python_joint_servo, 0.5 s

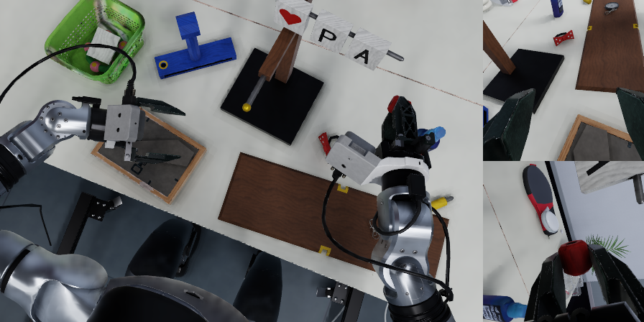R joints -49 -75 23 -25 -11 28 37, 381 -162 249, 92 25 -31, 33 -2 94, 24. L joints -31 95 -44 -12 -64 -17 -45, 259 125 138, 31 -87 -37, -95 -27 -16, 64. Camera 133 -37 833, 18 7 -98, 37 -93 0
right.servo_j([-0.862, -1.308, 0.395, -0.435, -0.195, 0.486, 0.648])
right.gripper.move(0.024)
left.servo_j([-0.549, 1.657, -0.774, -0.207, -1.120, -0.298, -0.779])
left.gripper.move(0.064)

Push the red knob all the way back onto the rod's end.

right.servo_j([-0.970, -1.187, 0.449, -0.259, -0.406, 0.378, 0.425])
right.gripper.move(0.013)
